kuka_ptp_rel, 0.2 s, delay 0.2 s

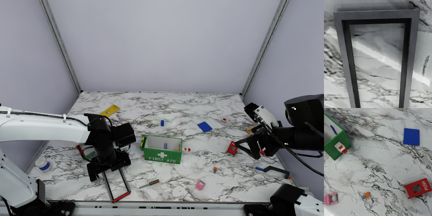R joints 34 37 53 -61 -2 -2, 162 -285 236, 58 43 -69, 60 -80 0, 95. L joints -59 90 57 -59 1 -89, 125 184 60, -2 2 -100, 49 -87 -3, 95. Camera -175 -1 643, 76 0 -65, 1 -100 1

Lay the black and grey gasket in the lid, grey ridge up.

L: PTP_REL {A1 0.07, A2 0.15, A3 0.08, A4 -0.23, A5 0.34, A6 0.19}
L: GRIP(95.2)
